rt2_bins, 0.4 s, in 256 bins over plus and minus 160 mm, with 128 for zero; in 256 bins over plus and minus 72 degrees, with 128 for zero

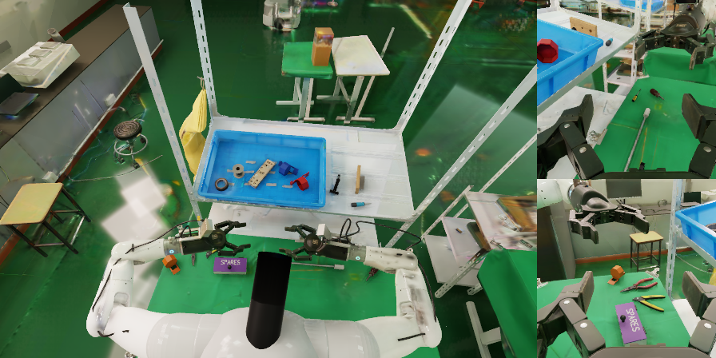R 375 -54 361, 21 97 -10, 98 -21 -3, 86. L 385 74 362, 27 -96 -9, -96 -28 4, 86. Camera -117 1 1281, 65 1 -76, 4 -100 3

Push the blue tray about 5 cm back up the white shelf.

0 161 110 117 131 126 112 100 164 149 115 125 125 145 101
